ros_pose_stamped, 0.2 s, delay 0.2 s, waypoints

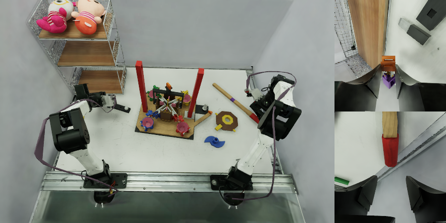R 341 -528 74, -2 -2 -100, 64 -77 0, 60. L 443 418 67, 70 -17 -69, -71 -14 -69, 27. Camera -160 31 953, 51 -2 -86, 1 -100 3
right_pose: {position: {x: 0.3407, y: -0.5284, z: 0.0741}, orientation: {x: 0.940, y: 0.341, z: -0.011, w: 0.004}}
right_gripper: {position: 0.0598}
left_pose: {position: {x: 0.4433, y: 0.4176, z: 0.0669}, orientation: {x: -0.674, y: 0.626, z: -0.343, w: 0.191}}
left_gripper: {position: 0.0275}

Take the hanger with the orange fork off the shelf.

right_pose: {position: {x: 0.3412, y: -0.5286, z: 0.0746}, orientation: {x: 0.940, y: 0.342, z: -0.012, w: 0.003}}
left_pose: {position: {x: 0.3836, y: 0.3870, z: 0.0669}, orientation: {x: -0.627, y: 0.664, z: -0.363, w: 0.184}}
left_gripper: {position: 0.0000}
